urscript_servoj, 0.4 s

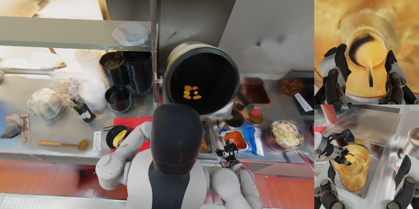R joints -153 -56 128 -122 -53 -28 -20, 280 -365 298, 91 39 -14, 39 -92 0, 110. L joints 10 -113 40 -53 -33 32 -13, 399 -196 79, 41 -31 -86, -62 -79 -1, 64. Camera -116 37 1331, 54 3 -84, 7 -100 1
servoj([-2.6777, -0.9745, 2.2288, -2.1329, -0.9221, -0.4831, -0.3469]) # right
rq_move(23) # right
servoj([0.1705, -1.9656, 0.6978, -0.9287, -0.5756, 0.5591, -0.2290]) # left
rq_move(120) # left

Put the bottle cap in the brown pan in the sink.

rq_move(22) # right
servoj([0.3944, -2.0489, 0.6666, -0.5963, -0.3968, 0.4546, -0.2809]) # left
rq_move(147) # left
